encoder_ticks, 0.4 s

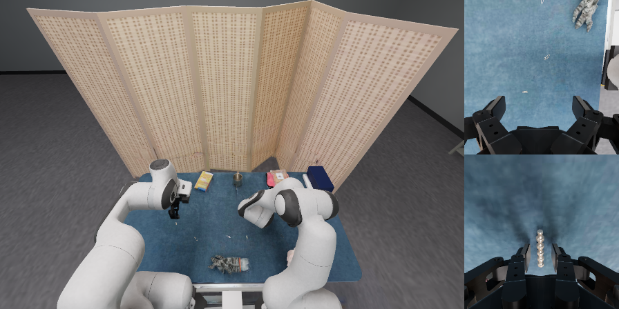R joints -10 34 24 -141 33 207 103, 551 -179 29, 50 5 -87, -8 100 0, 29. L joints 1 -40 1 -153 -1 113 45, 330 258 312, -2 -2 -100, -100 -3 2, 85. Camera -89 -21 1150, 69 4 -72, 6 -100 0
1940,2432,2324,446,2426,4401,3223,29,2057,1597,2061,303,2042,3330,2563,85

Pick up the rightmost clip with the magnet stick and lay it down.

1955,2442,2301,449,2396,4405,3251,29,2057,1597,2061,303,2042,3330,2563,85
